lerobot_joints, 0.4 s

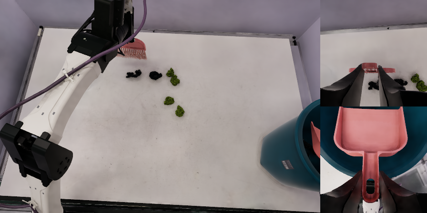R joints -31 64 96 -87 -1 0, 165 -403 326, 51 -30 -81, -51 -86 -1, 25. L joints -20 130 128 -28 -13 -8, 605 129 222, 87 -6 -49, -8 -100 0, 21. Camera 147 2 763, 34 1 -94, 4 -100 1
{"right_j1.pos": -31.0, "right_j2.pos": 63.7, "right_j3.pos": 96.4, "right_j4.pos": -87.0, "right_j5.pos": -0.7, "right_j6.pos": -0.2, "right_grip.pos": 30, "left_j1.pos": -20.4, "left_j2.pos": 130.3, "left_j3.pos": 127.7, "left_j4.pos": -27.7, "left_j5.pos": -12.8, "left_j6.pos": -7.8, "left_grip.pos": 25}

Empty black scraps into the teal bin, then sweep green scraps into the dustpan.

{"right_j1.pos": -32.2, "right_j2.pos": 52.4, "right_j3.pos": 97.0, "right_j4.pos": -79.3, "right_j5.pos": -1.8, "right_j6.pos": -0.7, "right_grip.pos": 0, "left_j1.pos": -20.4, "left_j2.pos": 130.3, "left_j3.pos": 127.7, "left_j4.pos": -27.7, "left_j5.pos": -12.8, "left_j6.pos": -7.8, "left_grip.pos": 0}
